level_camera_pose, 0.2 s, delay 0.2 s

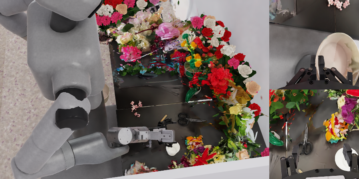R 150 1226 521, 81 52 27, 2 44 -90, 70. L -171 1346 813, 70 64 -33, 11 -55 -83, 4. Camera 1410, 0 86 51, 100 0 0
R537807380581552527502544410070 L457836453570564467511445417004

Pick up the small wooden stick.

R544814404575558533483565426070 L457836453570564467511445417000
